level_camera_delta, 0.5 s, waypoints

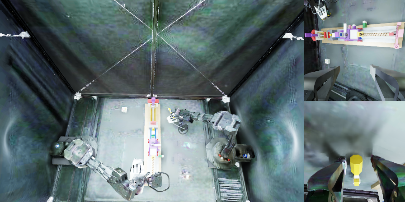R 188 1200 468, -13 96 25, -90 -1 -43, 39. L -40 917 88, 15 86 49, 0 50 -87, 56. Camera 1216, 2 89 45, 100 -2 0

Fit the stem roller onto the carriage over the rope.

R500501503500502499501 L500501500500500500501
